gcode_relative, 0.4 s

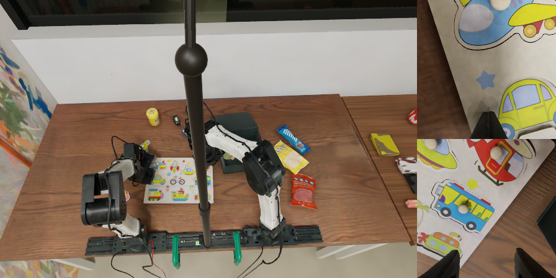R 277 -20 103, -1 -1 -100, 51 -86 0, 39. L 273 241 20, 26 -17 -95, -32 -95 8, 0. Camera -199 1 997, 56 -3 -82, -5 -100 0

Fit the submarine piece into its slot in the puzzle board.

T1 G91 G1 X22.1 Y-25.8 Z-4.9 A-0.2 B0.7 C-16.2 S40.3
